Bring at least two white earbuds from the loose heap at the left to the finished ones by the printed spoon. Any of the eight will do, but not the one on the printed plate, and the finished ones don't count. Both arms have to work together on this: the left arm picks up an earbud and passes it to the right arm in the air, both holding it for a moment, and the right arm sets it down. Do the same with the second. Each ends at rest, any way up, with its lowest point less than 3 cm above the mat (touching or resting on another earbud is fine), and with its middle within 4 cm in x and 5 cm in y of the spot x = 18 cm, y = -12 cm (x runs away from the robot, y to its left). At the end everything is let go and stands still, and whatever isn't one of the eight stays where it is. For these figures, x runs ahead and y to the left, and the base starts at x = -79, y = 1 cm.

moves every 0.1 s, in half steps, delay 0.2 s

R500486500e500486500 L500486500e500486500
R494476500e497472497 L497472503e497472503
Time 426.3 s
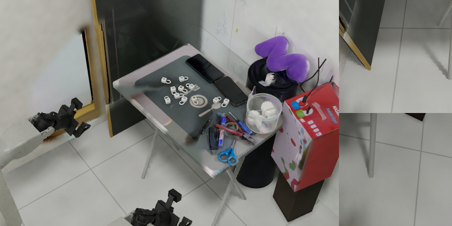C549 R516895473561563548570485430089e402859375 L416886582550560562569516429089e314859470 E500538

R494462500e497460497 L497458503e497460503
R496458499e497456497 L499454501e497456503
R496458499e497454497 L497454500e497454503
R494458500e497454497 L496454501e497454503
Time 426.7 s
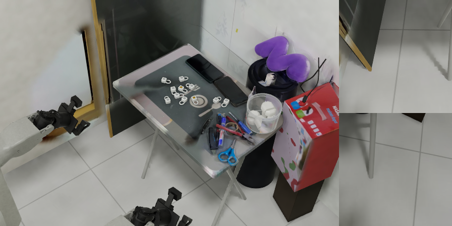C549 R516891473561563547570485430089e402856375 L416883582550560562569516429089e314856470 E500538

R494456500e497454497 L497454503e499454501
R496456499e499454496 L499454501e499454501
R496456499e497454497 L499452501e497454503
R496458499e497454497 L497452503e497454503
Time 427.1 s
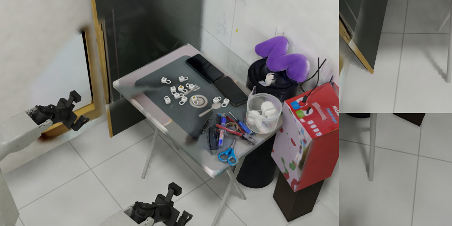C549 R516884473561563547570485430089e402849375 L416876582550560562569516429089e314849470 E500538

R494458500e497454497 L497452503e497454503
R496456499e497454497 L499454501e499454501
R496456499e497454497 L499454501e499454501
R494458500e497454497 L497454500e497454503
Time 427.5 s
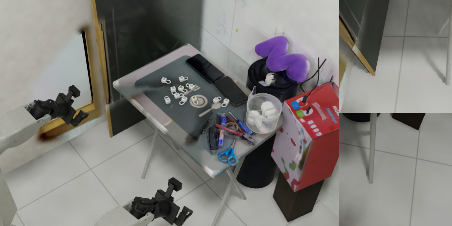C549 R516877473561563547570485430089e402842375 L416869582550560562569516429089e314842470 E500538

R496458499e497454497 L497454500e496454501
R496456499e497454497 L497454503e497452503
R494456500e497454497 L499452501e499452501
R494458500e499454496 L499452501e499454501
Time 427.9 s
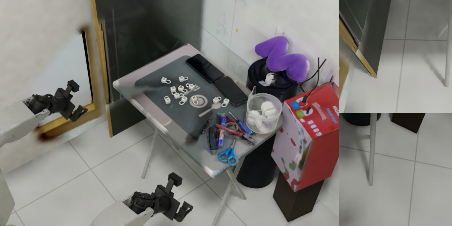C549 R516870473561563547570485430089e402835375 L416862582550560562569516429089e314835470 E500538

R496458499e499454496 L499454501e499454501
R497456497e497454497 L497454503e497454503
R496456499e497454497 L496454501e497454503
R494458500e497454497 L496452501e497454503
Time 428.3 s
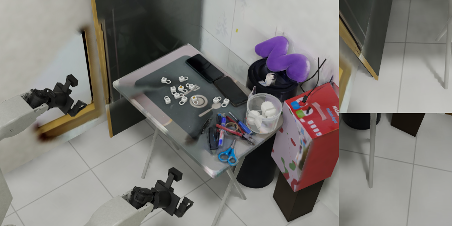C549 R516863473561563547570485430089e402828375 L416855582550560562569516429089e314828470 E500538

R496458499e497454497 L499452501e497454503
R496456499e497454497 L499454501e499454501
R496456499e497454497 L497454503e499454501
R496458499e497454497 L499454501e497454503
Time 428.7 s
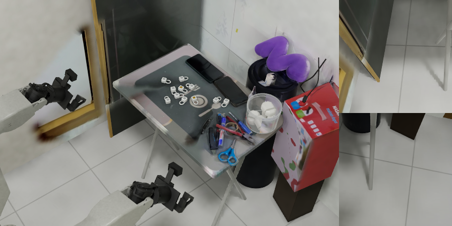C549 R516856473561563547570485430089e402821375 L416848582550560562569516429089e314821470 E500538

R496458499e497454497 L499452501e497454503
R494456500e497454497 L497452503e497454503
R494456500e497454497 L499454501e499454501
R496456499e499454499 L497454500e499454501
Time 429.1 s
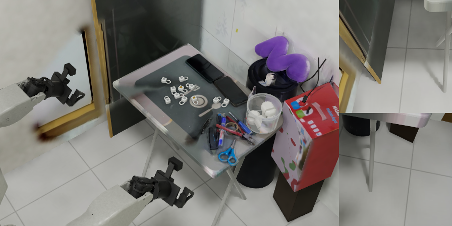C549 R516849473561563547570485430089e402814375 L416841582550560562569516429089e314814470 E500538

R497456497e499454499 L496452501e497454503
R499456499e499454499 L497454503e497452503
R497456500e499454499 L499454501e497452503
R497456500e499454499 L499452501e499454501
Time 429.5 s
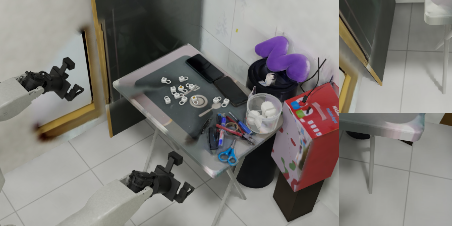C549 R516842473561563547570485430089e402807375 L416834582550560562569516429089e314807470 E500538

R497456500e499454499 L497452503e499454501
R497456500e500454497 L499454501e499454501
R497454500e499454499 L497454500e496454501
R499454499e499454499 L497454500e497454503
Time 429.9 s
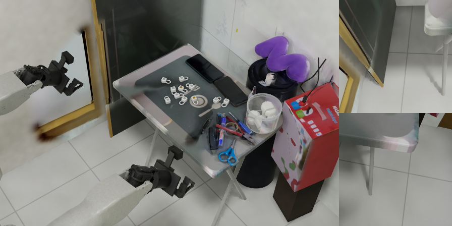C549 R516835473561563547570485430089e402800375 L416827582550560562569516429089e314800470 E500538

R499456499e499454499 L497454503e497454503
R499454499e500454500 L497452503e497454503
R499454501e500454500 L499452501e499454501
R499454501e500454500 L499454501e499454501
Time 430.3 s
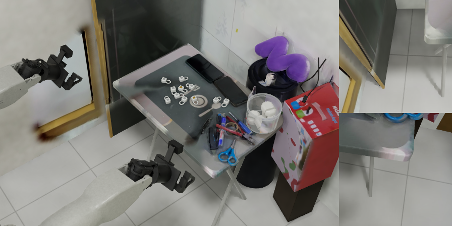C549 R516828473561563547570485430089e402793375 L416820582550560562569516429089e314793470 E500538

R500454500e500454500 L499454501e497454503
R499466499e499464499 L497464503e497464503
R499480499e499478499 L497476503e497478503
R497492500e499488499 L499488501e499488501
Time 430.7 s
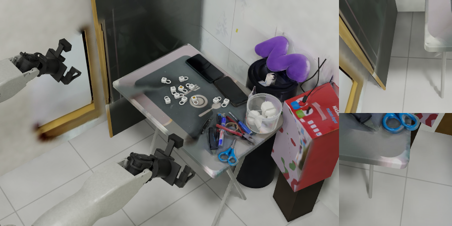C549 R516821473561563547570485430089e402787375 L416813582550560562569516429089e314787470 E500538

Re500492500 L497496500e497492500
Re500492500 L497498500e497492500
Re500492500 L499496501e497492503
L497494503
L499496501
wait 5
B505500499
B510499499
B515499500
B518498500
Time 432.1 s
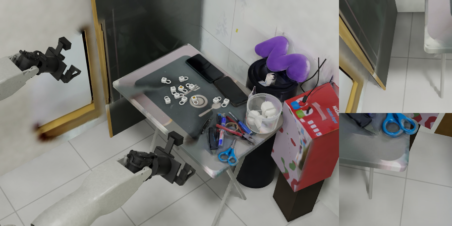C549 R516819473561563548570485430089e402785376 L416812582550560562569516429089e314785470 E500538

B519498500
B519497500
B519497500
B519497500
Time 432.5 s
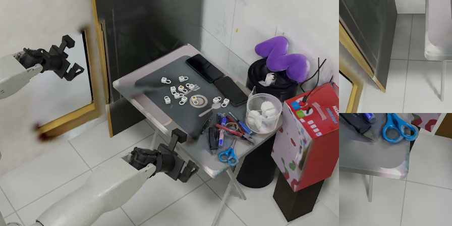C549 R519819476561563548570485430089e405785378 L419812585550560562569516429089e317785473 E500538

B519497500
B520497500
B520496500
B520496500
